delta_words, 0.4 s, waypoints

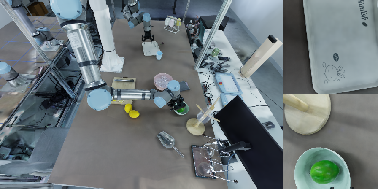R 295 898 528, 29 95 8, -92 30 -25, 25. L 84 863 1382, 10 99 1, 99 -10 0, 88. Camera 1008, 0 81 58, 100 -1 0

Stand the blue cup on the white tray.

R right 0 open 1 L right 108 down 47 near 94 cw 4 tipleft 5 open 1
